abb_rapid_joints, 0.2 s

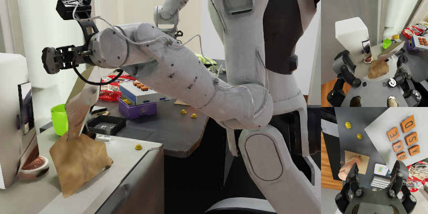R joints 45 -67 -77 -101 -31 -35 -4, 375 -210 147, -8 25 -97, 95 31 0, 100. L joints 93 -73 -148 -118 12 -50 -76, 361 445 356, 89 -39 -25, -40 -92 -1, 120. Camera -169 1136 543, 36 -86 -35, -92 -39 -1
T_ROB_R: MoveAbsJ [45.4,-66.8,-76.9,-101.1,-30.8,-34.5,-3.6], vmax, fine, tool0;
T_ROB_R: g_MoveTo 99.6;
T_ROB_L: MoveAbsJ [92.5,-73.5,-147.7,-117.9,12.5,-50.1,-75.7], vmax, fine, tool0;
T_ROB_L: g_MoveTo 120.2;

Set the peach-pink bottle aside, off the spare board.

T_ROB_R: MoveAbsJ [49.6,-59.9,-82.2,-106.6,-27.6,-31.6,-2.8], vmax, fine, tool0;
